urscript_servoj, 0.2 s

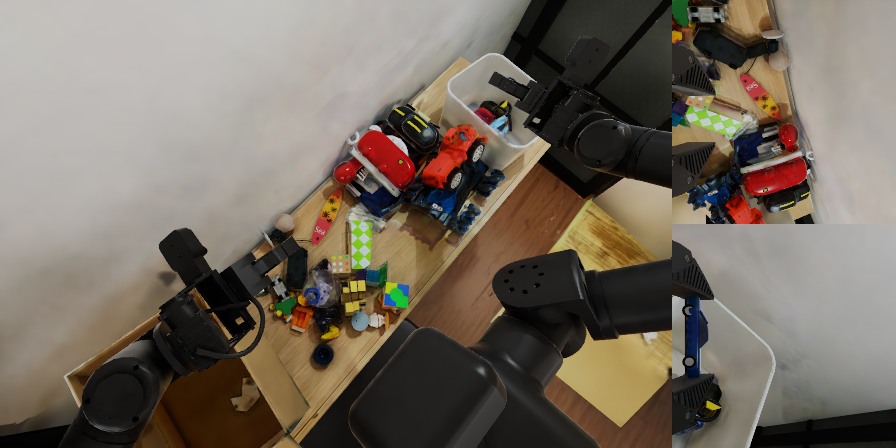R joints -44 -148 72 -136 -153 -17 -18, 293 -686 270, 62 -53 -57, -78 -52 -36, 71. L joints 72 131 92 -119 174 28 49, 379 -54 300, 15 -64 -75, -34 -75 57, 44. Camera 168 32 966, 25 -27 -93, -74 -67 0
servoj([-0.7689, -2.5796, 1.2645, -2.3707, -2.6715, -0.3027, -0.3128]) # right
rq_move(87) # right
servoj([1.2617, 2.2884, 1.6024, -2.0801, 3.0309, 0.4805, 0.8579]) # left
rq_move(150) # left

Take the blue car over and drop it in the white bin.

servoj([-0.7852, -2.5927, 1.2862, -2.3747, -2.6837, -0.3142, -0.3174]) # right
rq_move(140) # right
rq_move(149) # left
